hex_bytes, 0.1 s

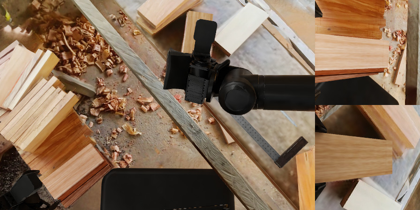R 109 811 318, 9 82 56, 99 0 -16, 74. L -336 960 -45, 39 86 32, 63 -1 -77, 105. Camera 1119, 0 98 22, 100 0 0

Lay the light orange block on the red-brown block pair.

7F080280C800800800ADD7FE8037F9800800800000
